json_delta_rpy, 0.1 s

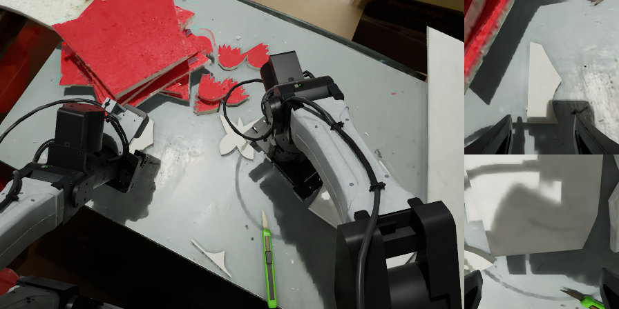R 334 -34 54, 0 3 -100, -55 -84 -2, 98. L 289 234 36, 55 -7 -83, -18 -98 -4, 53. Camera 63 -24 800, 34 10 -94, 28 -96 0

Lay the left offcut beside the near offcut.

{"right": {"position": {"x": 0.1, "y": 0.0, "z": 0.4}, "grip": 1.00}, "left": {"rotation": {"roll": 0.1, "pitch": 0.0, "yaw": 0.3}, "grip": 0.55}}
